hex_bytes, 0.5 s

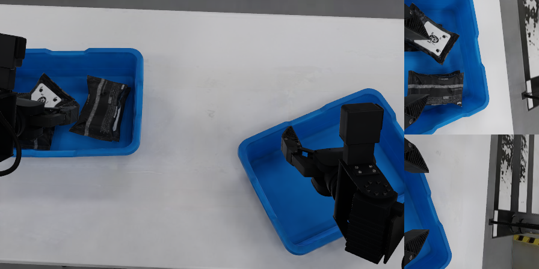R 193 724 314, -6 63 77, 100 1 8, 83. L -271 751 377, 12 80 58, 98 -1 -19, 81. Camera 908, 0 92 39, 100 0 0

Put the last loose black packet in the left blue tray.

8008008008008008003657D973071F81988F8093A8
